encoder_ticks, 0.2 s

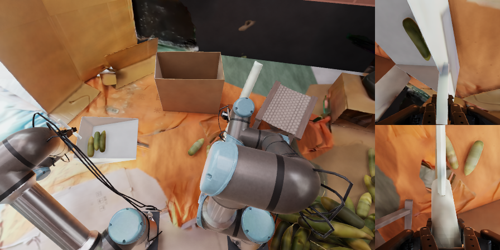R joints 74 -88 137 -160 -87 10, 484 -210 273, 36 -5 -93, 41 90 11, 42. L joints 137 -39 99 -167 -148 41, 513 648 171, 72 -46 -52, 25 87 -43, 19. Camera -105 2 1239, 51 1 -86, -1 -100 -2
2885,1044,3604,232,1061,2166,42,3611,1604,3179,153,370,2518,19

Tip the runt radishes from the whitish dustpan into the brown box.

2918,1067,3579,234,1062,2165,1,3584,1595,3185,147,375,2525,0
